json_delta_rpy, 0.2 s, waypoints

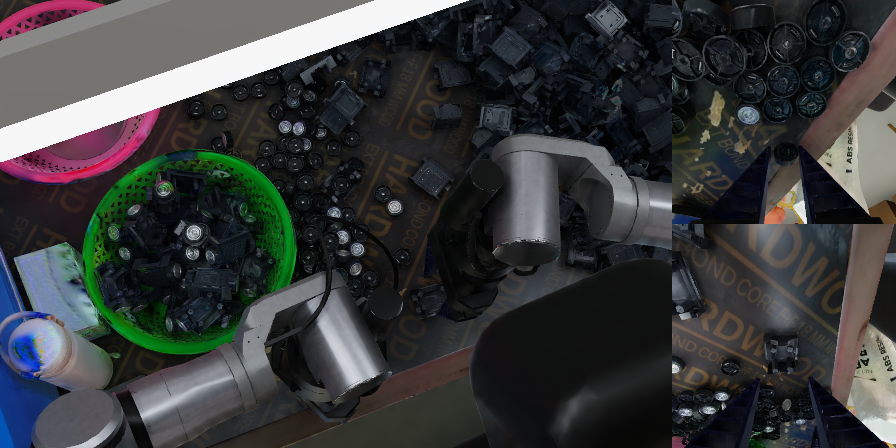R 269 -72 57, -4 19 -98, -99 15 6, 50. L 221 130 17, -5 12 -99, -92 -39 0, 30. Camera 100 142 1211, 25 -11 -96, -41 -91 0

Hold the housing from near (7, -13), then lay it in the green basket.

{"right": {"position": {"x": -0.1, "y": 0.0, "z": -0.1}, "rotation": {"roll": 0.0, "pitch": 0.0, "yaw": 0.1}, "grip": 0.49}, "left": {"position": {"x": -3.4, "y": 2.4, "z": 1.0}, "rotation": {"roll": -8.5, "pitch": -3.7, "yaw": -0.2}, "grip": 0.28}}
